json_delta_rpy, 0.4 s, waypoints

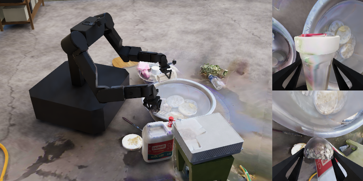R 504 -100 214, 24 5 -97, 97 -9 23, 69. L 476 362 211, 34 -2 -94, 57 -79 22, 81. Camera 871 -1465 1331, -28 78 -56, 94 34 0

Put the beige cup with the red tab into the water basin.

{"right": {"position": {"x": -2.9, "y": 94.3, "z": -16.1}, "rotation": {"roll": 16.2, "pitch": 2.7, "yaw": -19.4}, "grip": 0.28}, "left": {"position": {"x": 50.4, "y": -74.8, "z": -42.2}, "rotation": {"roll": -2.9, "pitch": -0.5, "yaw": 14.8}, "grip": 0.40}}
